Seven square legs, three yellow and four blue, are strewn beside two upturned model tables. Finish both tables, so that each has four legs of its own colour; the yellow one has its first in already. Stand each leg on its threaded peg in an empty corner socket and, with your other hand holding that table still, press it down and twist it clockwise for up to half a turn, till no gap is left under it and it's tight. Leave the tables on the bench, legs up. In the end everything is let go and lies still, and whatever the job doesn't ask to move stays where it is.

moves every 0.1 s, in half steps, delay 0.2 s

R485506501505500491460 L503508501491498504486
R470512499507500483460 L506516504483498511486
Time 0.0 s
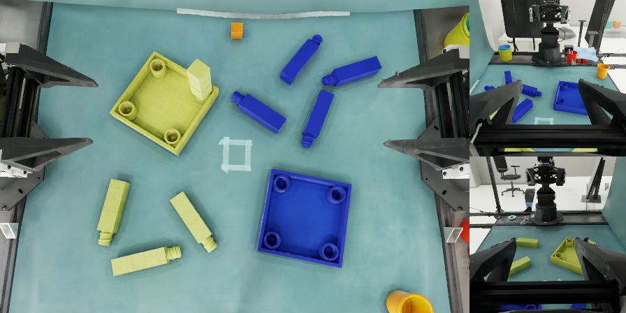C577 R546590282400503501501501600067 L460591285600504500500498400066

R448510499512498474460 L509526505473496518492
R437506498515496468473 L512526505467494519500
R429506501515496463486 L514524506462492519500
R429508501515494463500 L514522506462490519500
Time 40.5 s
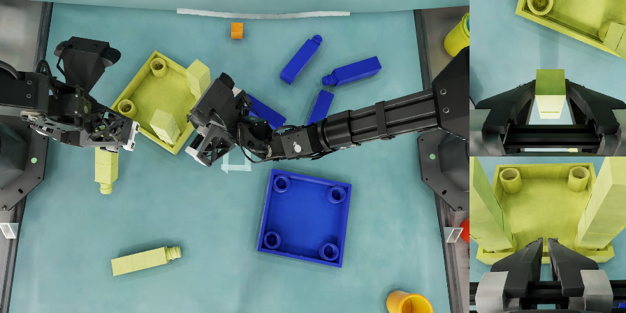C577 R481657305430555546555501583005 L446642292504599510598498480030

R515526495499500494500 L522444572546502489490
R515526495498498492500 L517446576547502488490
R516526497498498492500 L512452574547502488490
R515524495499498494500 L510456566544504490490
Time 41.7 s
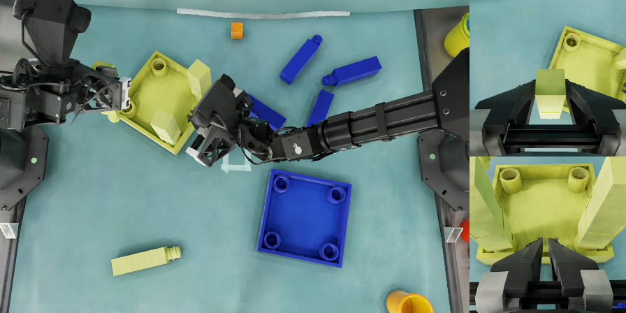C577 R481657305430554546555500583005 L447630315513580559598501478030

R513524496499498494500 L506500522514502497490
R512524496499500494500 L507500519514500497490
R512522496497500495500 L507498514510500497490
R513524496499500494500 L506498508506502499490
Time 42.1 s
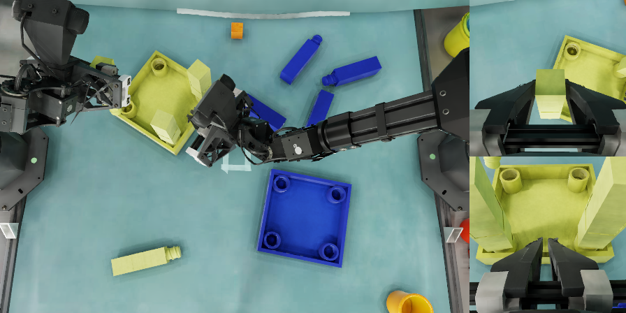C577 R481657305430554546555500584005 L447631318514576563598501478030

R512522496499500494500 L505496506
R514524497496500493500 L505496506
R512522496497500495500 L507496505
R512522496497500495500 L505494506
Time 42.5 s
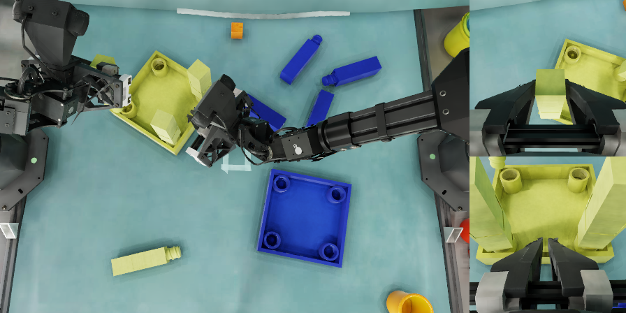C577 R481657305430554546555500583005 L447631318514575564597501478030

R513522498499500494500 L504496504
R512522496499498494500 L504496503
R512522496499498494500 L504498503
R513522498499500494500 L503496501
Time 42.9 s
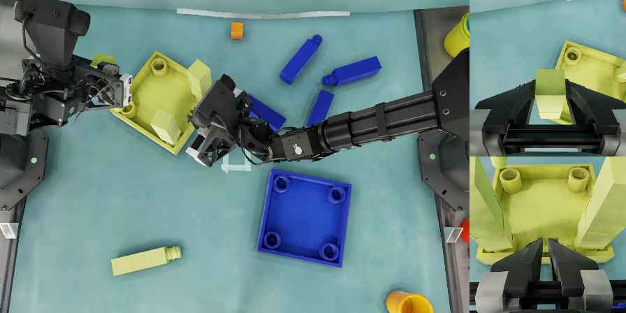C577 R481657305430554546555500583005 L447631318514575565597501477030

R512524496497500495500 L504496500
R512522496499500494500 L504496500
R511524495499498494500
R512524496499500494500
R513522498499500494500
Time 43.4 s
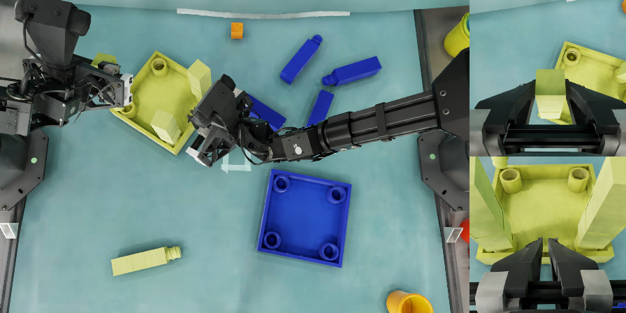C577 R481657305430554546555500583005 L447630319514574565597501477030

R511524495499498494500
R511524495499498494500
R513524498499500494500 L505506502
R512522496497500495500 L510514502
R513524496496500493500 L510516502
R512524496499500494500 L505518502
R513522498499500494500 L501512502
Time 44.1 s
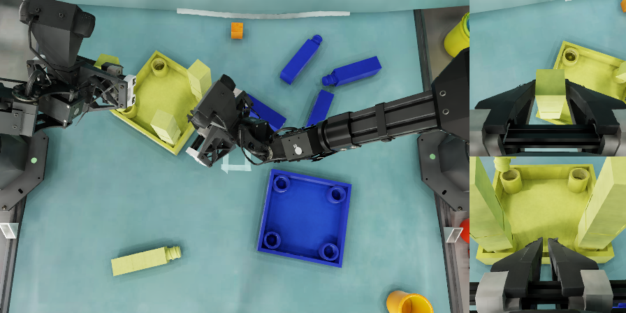C577 R481657305430554546555500583004 L449632319515574565597501477030

R512522496499500494500 L497514504
R512524496499500494500 L495518503
R512522496499500494500 L493518504
R512524496499500494500 L490518507
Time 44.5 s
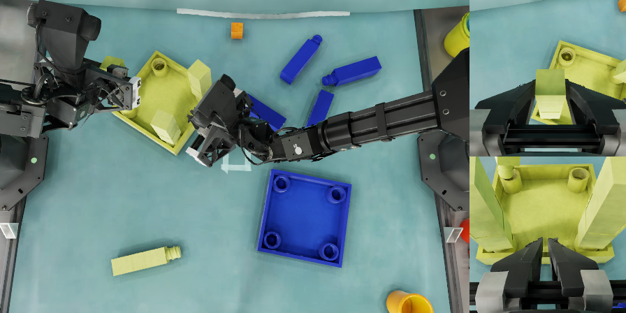C577 R481657305430554546555500583004 L450634319516574565597500477030

R512524496499498494500 L491518509
R512522496499498494500 L490516507
R512524496499500494500 L490512503
R513524498496500493500 L491508500
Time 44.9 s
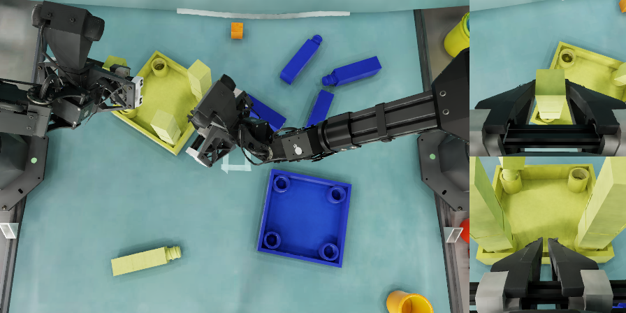C577 R481657305430554546555500583004 L450635320515574566597500477030

R512524496498498492500 L491508500
R512524496499500494500 L491508500
R512522496499500494500 L493506499
R512522496499500494500 L494504501
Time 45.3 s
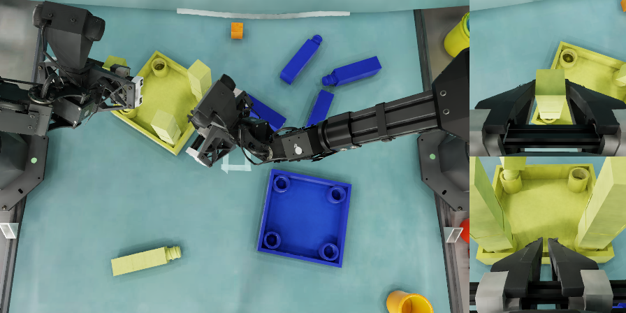C577 R481657305430554546555500583004 L450636320515574565597501477030

R512522496497500495500 L496504500
R512522496499500494500
R512522496499498494500
R512522496499498494500
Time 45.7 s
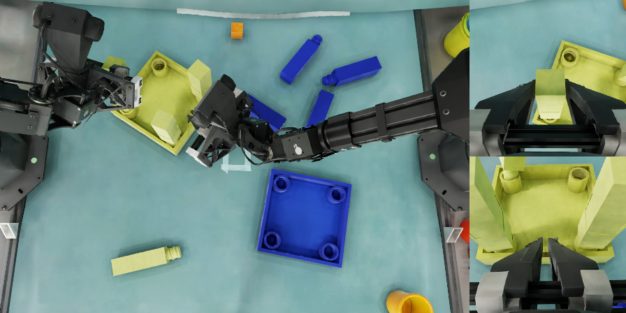C577 R481657305430554546555500583004 L449636320515574565597500477030

R512524496499498494500
R512524496497500495500
R513522498497500495500
R512522496499500494500 L497498490513500498490
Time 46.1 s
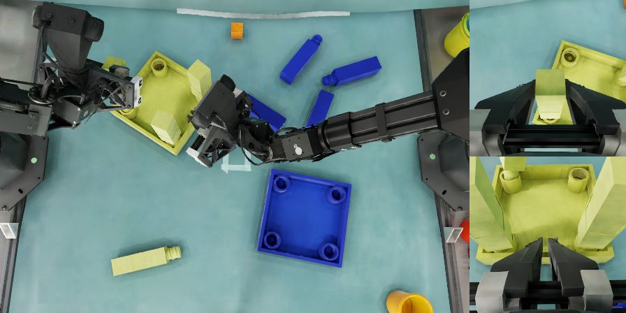C577 R481657305430554546555500583004 L449636320515574565597500477030

R513522498499500494500 L496496482524500495490
R512522496497500495500 L496496473533502495490
R512522496499500494500 L496496473533504495490
R511522499499500494500 L497498481523504497490
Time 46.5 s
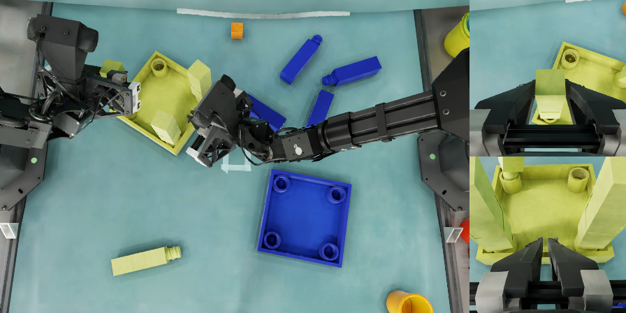C577 R481657305430554546555500583004 L448636317516567573598499479030

R512522496497500495500 L497500484520502499490
R511522499499500494500 L496502482519500497490
R512522496499498494500 L496502482521502498490
R512524496499500494500 L496502487515502499490
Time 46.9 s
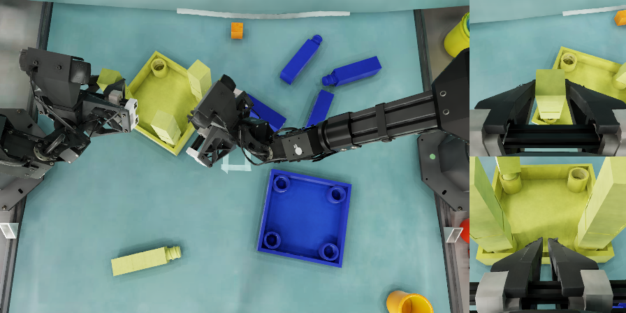C577 R481657305430554546555500583004 L448636314518554582598500478030

R512524496498500492500 L498506492507502501490
R512524496499500494500 L496512497
R512522496499498494500 L497510499
R513524498497498495500 L497506499
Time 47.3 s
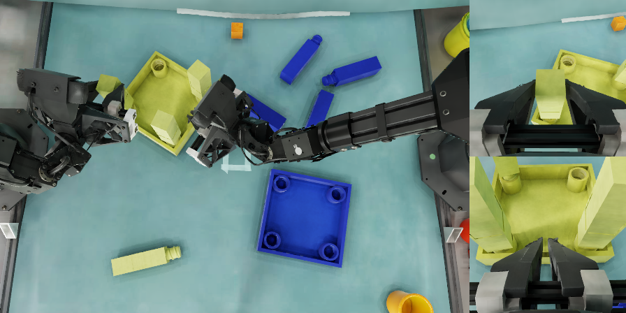C577 R481657305430554546555500583004 L448636312519550584597501478030

R513524498499500494500 L497506499495500503523
R513522498496500493500 L497504499490500503523
R513522498499500494500 L499502498476498505515
R513522498499500494500 L501498502465498506500
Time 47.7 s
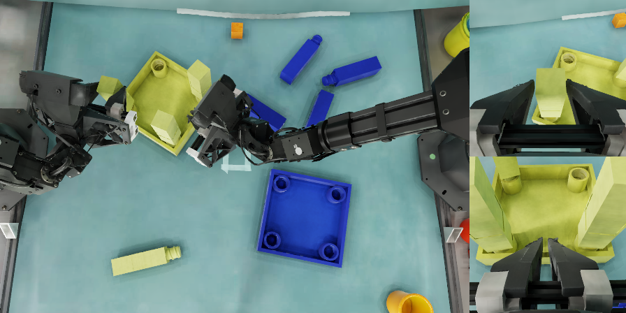C577 R481657305430554546555501583004 L447638312518552583597502477050

R513524498499500494500 L504496500457496503500
R513522498499500494500 L510494497454496502500
R513524498499500494500 L513492496454498502500
R511522499499500494500 L512490496454496502500
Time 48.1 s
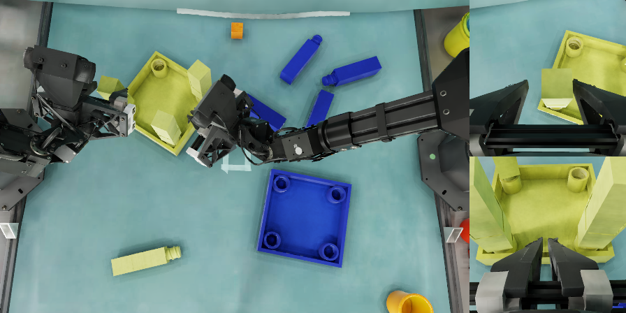C577 R481657305430554546555501583004 L446639312512574566597505477051

R513524498499500494500 L513490496453496501500
R513524498499500494500 L516488497453496501500
R513524498499500494500 L515488495453496501500
R513522498499500494500 L516486497453494501500
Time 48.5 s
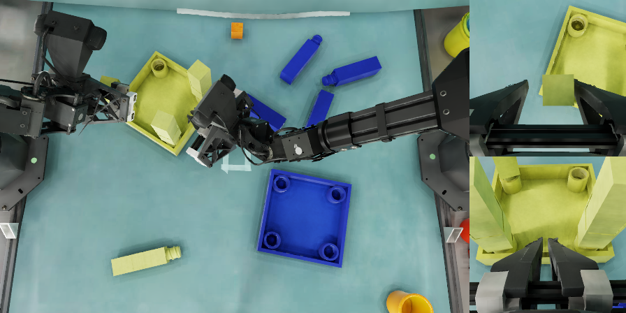C577 R481657305430554546555501583004 L445639312506590543597505476051

R512522496499500494500 L517486498455494500500
R513524498499500494500 L515488499456494502500
R512524496499500494500 L515488499455496504500
R513524498499500494500 L515488499455496504500
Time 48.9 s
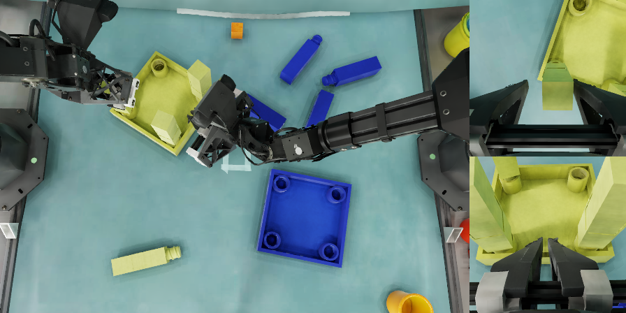C577 R481657305430554546555501583004 L446639311501599516597503477051

R512522496499500494500 L514488502471496501500
R512522496499498494500 L515488504489496496500
R511522499499500494500 L515490504
R512522496499500494500 L515490504
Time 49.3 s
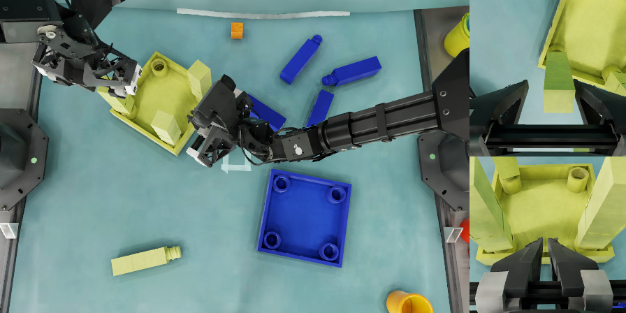C577 R481657305430554546555501583004 L445638311498600500598502479051

R512524496499498494500 L515490504
R510522497499500494500 L515490504
R512524496498498492500 L511494504
R512524496499500494500 L508496503
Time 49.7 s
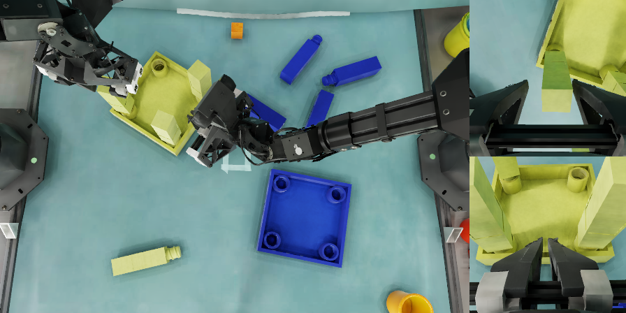C577 R481657305430554546555500583004 L446638311499600500598501479051

R513522498499500494500 L504498500
R512524496499500494500
R511522499499500494500
R511522499499500494500
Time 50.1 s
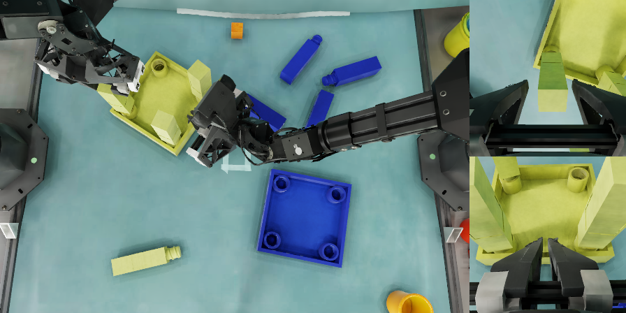C577 R481657305430554546555500583004 L447637311500600501598500478050

R510522497499500494500
R512522496497500495500
R512522496499498494500 L502500495500500500492
R511522499499498494500 L503500492500500500492
R512522496499500494500 L501500493500500500484
R512522496499500494500 L501500497500500500484
R513522498497500495500 L495506498499498503484
R513522498499500494500 L492512497497498504484
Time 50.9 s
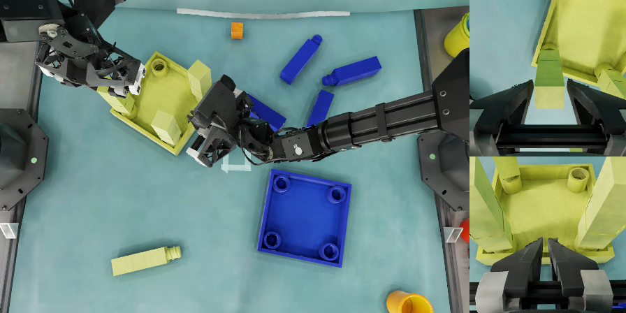C577 R481657305430554546555500583004 L448637310500600501598500478031

R510522497499500494500 L491518495498498505484
R512524496499498494500 L488522495496500506492
R513522498499500494500 L486524494496498506492
R512524496499500494500 L483528493497500508492
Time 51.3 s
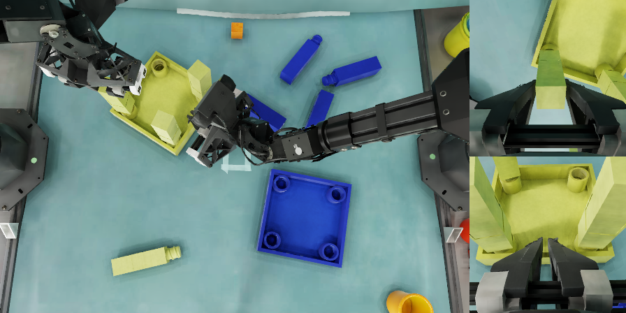C577 R481657305430554546555500583004 L448638310500600501598501478030

R512522496497500495500 L484526495497500508490
R512524496499498494500 L487524495496500506490
R513524498499498494500 L488524495496518506490
R511522499499500494500 L488524493496536506490
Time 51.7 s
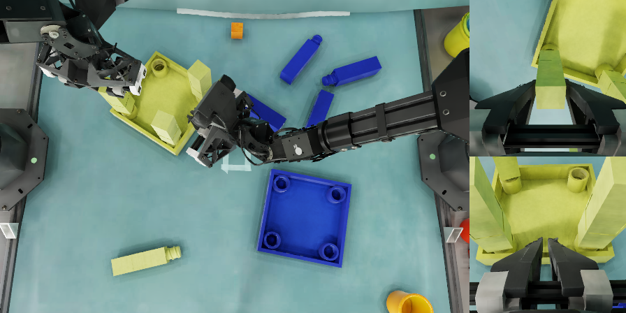C577 R481657305430554546555500584004 L448638310500600501597501477030

R513524498496500493500 L488524495496548504490
R513522498497500495500 L488524495496552504490
R511522499497500495500 L487524495496550506490
R510522497499500494500 L488524495496550506490
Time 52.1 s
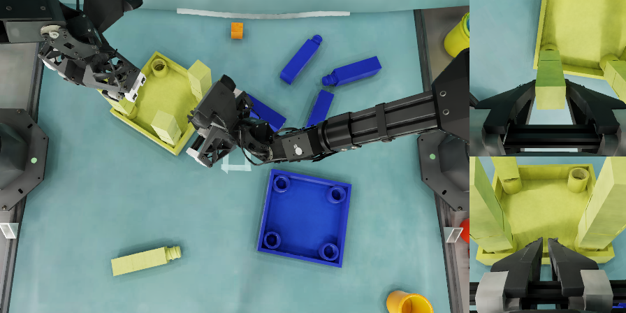C577 R481657305430554546555500584004 L448638311500600501588501453030

R513522498499500494500 L488524495496550506490
R512522496499500494500 L488524493496550506490
R513522498499500494500 L488524495496550506490
R512522496499500494500 L488524495496552504490
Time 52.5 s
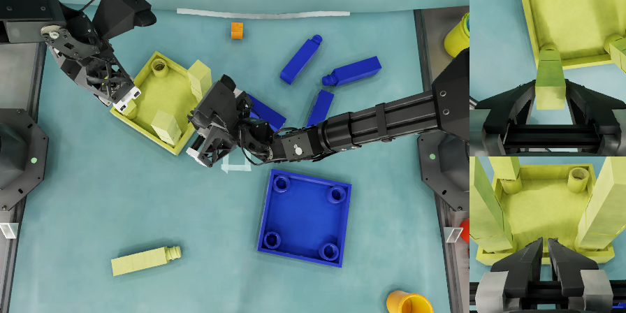C577 R481657305430554546555500583004 L448638311500600501570501428030

R512522496499500494500 L488524493496552506490
R511522499499500494500 L489524492496550506490
R511522499499500494500 L489524492496550504490
R512522496499498494500 L490524494496552504490
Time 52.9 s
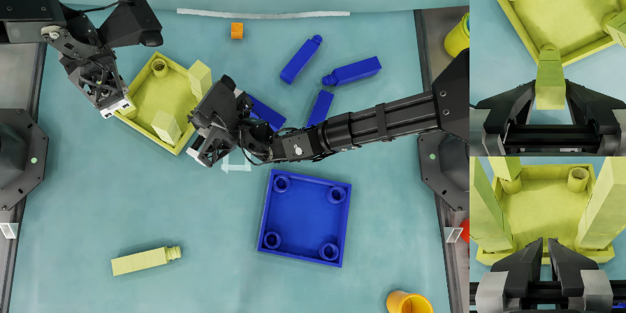C577 R481657305430554546555500583004 L448638311500600501544501410030

R511522499499498494500 L490524494496552504490
R513524498498500492500 L488524493496552506490
R513522498499500494500 L489524492496550506490
R510522497499500494500 L489524492496552504490
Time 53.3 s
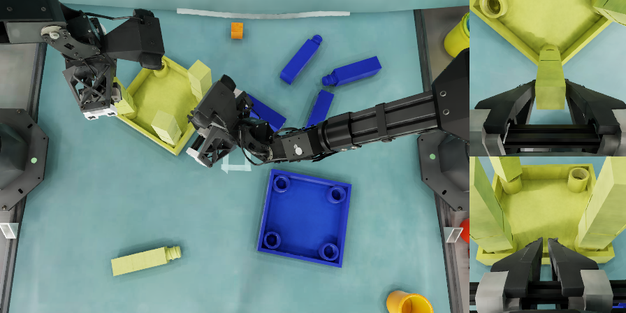C577 R481657305430554546555500583004 L448638312500600501512501401030

R510522497497500495500 L489524492494552505490
R512522496499500494500 L489524492496550504490
R513522498499500494500 L488524490496548504490
R512522496499500494500 L488522490494548505490
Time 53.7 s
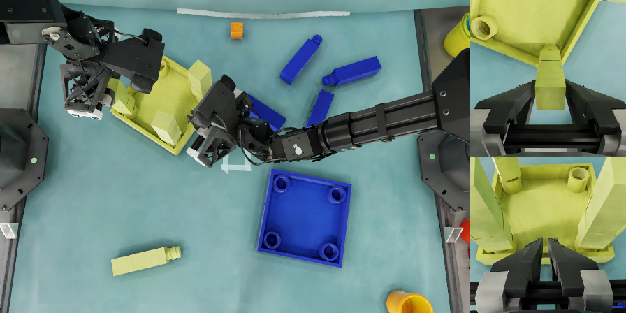C577 R481657305430554546555500583004 L448638312500600501478501402030

R513522498499500494500 L488522490496530504490
R512522496499500494500 L488522490496512506490
R513522498499500494500 L488520490496502506490
R513524498499500494500 L488520490496502506490
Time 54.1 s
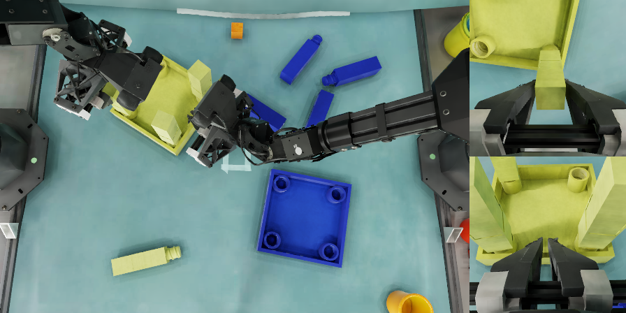C577 R481657305430554546555500583004 L448639312500600501459501409030

R511522499499500494500 L488520490496502506490
R510522497499498494500 L488520490496502506490
R510522497499498494500 L488520490496502504490
R511520499 L488520490496502504490
R511522499497500495500 L488522488495500507490
R512522496499500494500 L488520490496500506490
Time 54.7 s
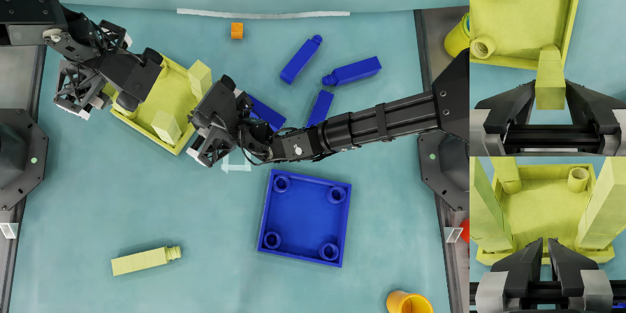C577 R481657305430554546555500583004 L448639312500600501458501409030

R510520497499500494500 L488520490496500506490
R513522498499500494500 L488520490496500506490
R511522499499500494500 L488522490495500507490
R511522499499498494500 L488520490496500504490
R512522496499498494500 L488520490496500506490
R513522498499500494500 L487522491496500504490
R512522496499500494500 L484522495496500504490
R513522498499500494500 L486522494496516504490
R511522499499500494500 L486520494496534504490
R512522496499500494500 L486520494496544504490
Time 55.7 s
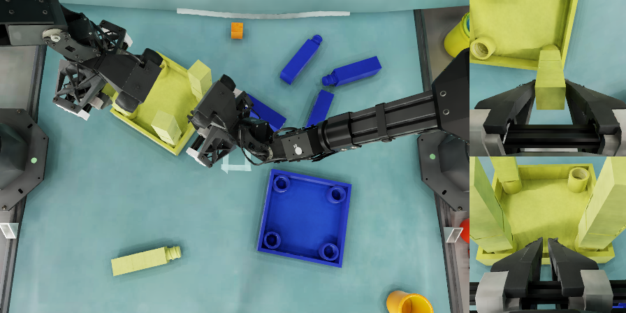C577 R481657305430554546555500583004 L448639312500600501454501411030

R511522499499500494500 L488520493494546505490
R511522499499500494500 L486518494494546505490
R512522496499500494500 L485520492494546505490
R513524498499500494500 L485520492494546505490
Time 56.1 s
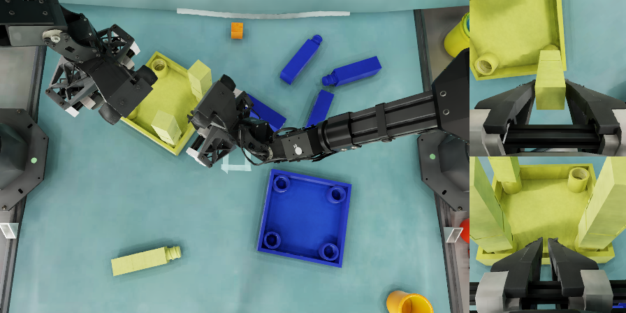C577 R481657305430554546555500583004 L449639312500600501427501432030

R511522499499500494500 L485518492494546505490
R511522499499500494500 L485518492494546505490
R512522496499498494500 L485518492494546505490
R512522496499498494500 L485520492495546507490
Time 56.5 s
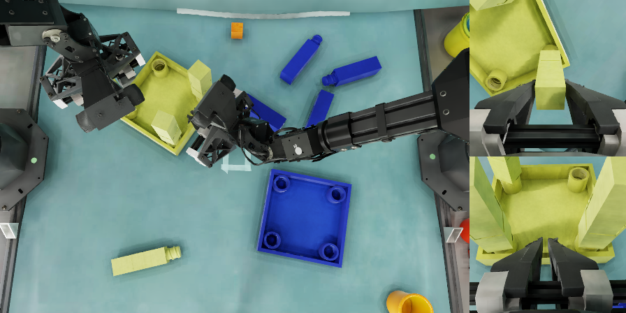C577 R481657305430554546555500583004 L449639312500600501409501458030

R512522496499500494500 L484520490495546507490
R510520497 L482520491495546507490
R512522496497500495500 L482520491495548507490
R511522499499500494500 L483518493495548507490
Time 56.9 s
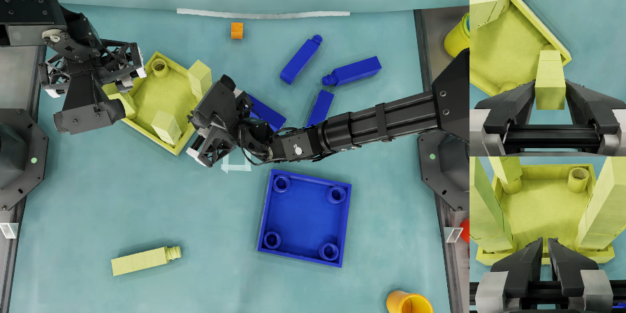C577 R481657305430554546555500583004 L449639311500600500401500483030

R512522496499498494500 L483518493495548507490
R512522496499498494500 L483518493495546507490
R510520497499498494500 L482520491495546507490
R513522498499500494500 L480520492495546507490
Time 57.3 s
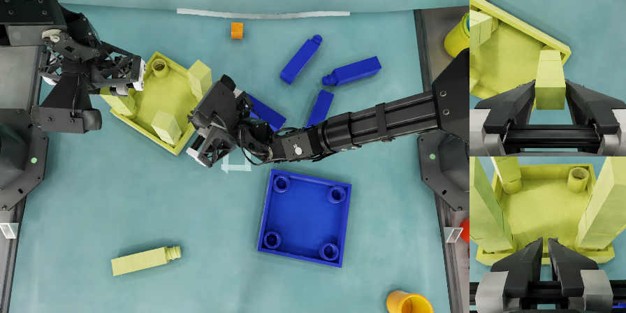C577 R481657305430554546555500583004 L449639311500600500402500518031

R513522498497500495500 L480518492495550507490
R513522498497500495500 L482518491495536507490
R512522501499500494500 L481518489495518509490
R512520501 L481518489495508509490
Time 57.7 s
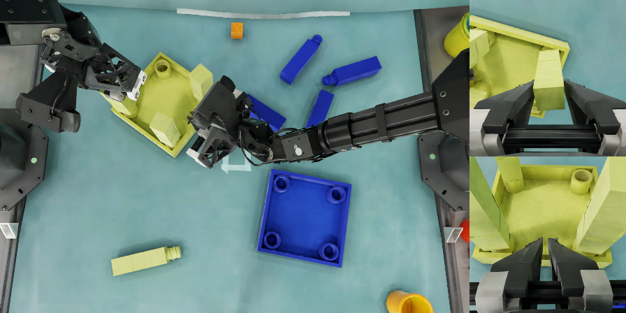C577 R481658305430555546555500584004 L450639311501600500407501538031

R512518501 L481516489495508509490
R511520504 L480518487495508509490
R511518504 L480518487495508509490
R512520501 L479518490495508509490
R512520501 L481516489495508509490
R512520501 L481516489495508509490
R513520503 L480518487495508509490
R512520501 L479518488495508509490
R512520501 L480518487495508509490
R512520501 L481516489497508508490
R513520503 L480518487495508509490
R512520501 L480518487495508509490
R512520501 L481516489495508509490
R513520503 L481518489495508509490
R512520501 L480518487495508509490
R512520501 L488508495495508509518
R513520503 L498500501495508509518
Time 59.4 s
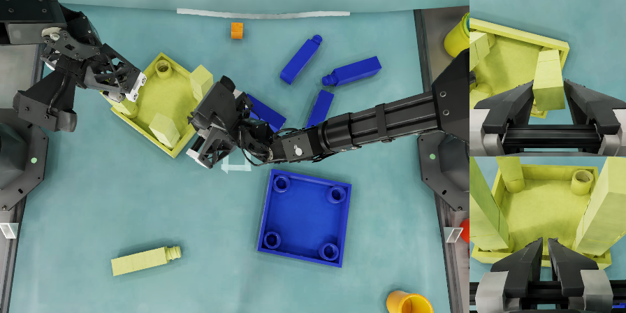C577 R481658305430555546555500584004 L450640311501600500408501538031

R513520503 L498500501496488506512
R512520501 L501498502499468503500
R513520503 L497500499499474503484
R511518504 L497500499499488503492
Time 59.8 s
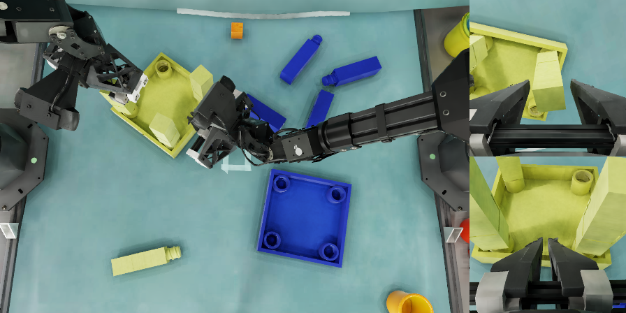C577 R481658305430555546555500584004 L450640312498600499405498532044

R513520503 L495502498499496503484
R511518504 L496502500498498501484
R513520503 L496502497498498501484
R512520501 L495502498498498501484
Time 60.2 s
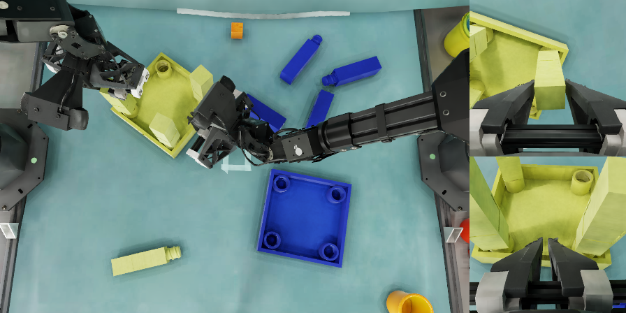C577 R481658305430555546555500584004 L450640312497600499405498530031

R512520501 L496504497498500501492
R512520501 L496502497498498501492
R512518501 L496502497499474503492
R513520503 L496502497499452503490
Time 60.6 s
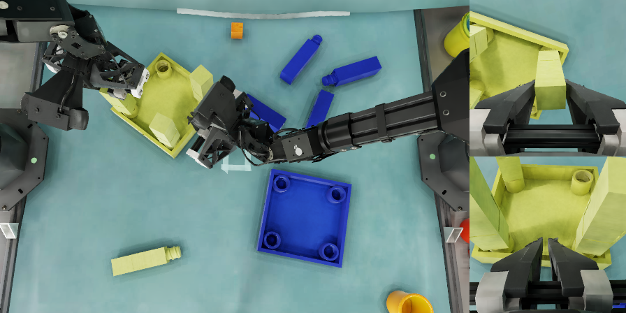C577 R481658305430555546555500584004 L450640312497600499404498527031

R513520503 L493508495499462503490
R512520501 L491512495500484500490
R510518502 L488516495
R510520502 L485520492
